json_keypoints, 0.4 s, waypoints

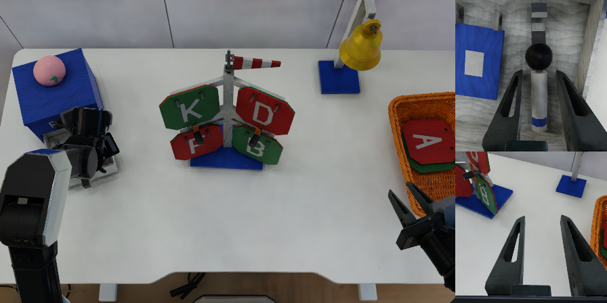R 259 -279 270, 89 36 -27, 38 -93 -1, 34. L 441 332 29, 44 23 -87, 47 -89 0, 33. Camera 39 25 1035, 36 0 -93, -1 -100 0
{"right": {"points": [151.7, -322.2, 301.6, 248.6, -253.5, 269.7, 268.9, -303.5, 269.4]}, "left": {"points": [387.3, 304.7, 133.2, 452.7, 309.1, 29.4, 428.3, 355.6, 29.2]}}

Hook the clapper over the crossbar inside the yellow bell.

{"right": {"points": [151.8, -322.2, 301.5, 248.6, -253.4, 269.6, 269.1, -303.7, 269.2]}, "left": {"points": [387.2, 304.7, 133.1, 445.0, 323.5, 29.1, 435.7, 341.2, 29.1]}}
